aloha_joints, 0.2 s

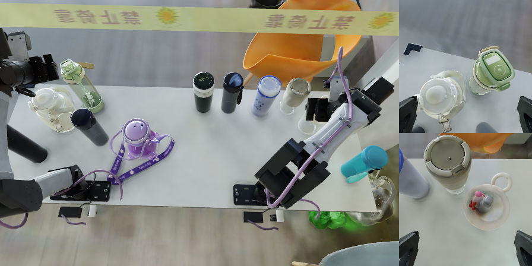R joints -48 71 63 -55 -25 -42, 245 -478 224, 59 -2 -81, -1 -100 2, 88. L joints 14 64 76 -58 0 0, 289 382 328, 67 16 -72, 24 -97 0, 90. Camera -177 -99 926, 42 1 -91, 3 -100 0
[0.242, 1.114, 1.329, -1.018, 0.000, -0.003, 1.00, -0.844, 1.245, 1.093, -0.954, -0.438, -0.737, 0.99]

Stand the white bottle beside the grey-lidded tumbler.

[0.242, 1.114, 1.329, -1.018, 0.000, -0.003, 1.00, -0.972, 1.138, 0.963, -0.937, -0.473, -0.738, 1.00]
